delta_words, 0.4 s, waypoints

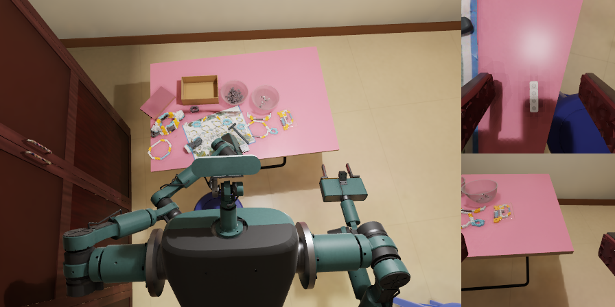R 401 1148 344, -3 36 93, 100 -2 3, 86. L 42 1330 458, 38 91 15, 36 1 -93, 56. Camera 1357, -1 94 33, 100 1 0

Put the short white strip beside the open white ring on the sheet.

R left 2 up 1 tipaway 0 L left 4 away 2 ccw 1 close 37
